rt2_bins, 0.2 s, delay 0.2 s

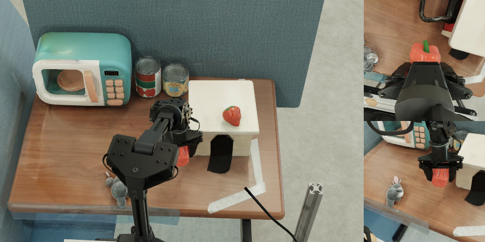R 256 -40 90, 4 -2 -100, 34 -94 3, 40. Camera -504 -103 1129, 63 5 -77, 8 -100 0

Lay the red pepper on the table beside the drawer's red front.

0 127 129 114 128 129 128 119
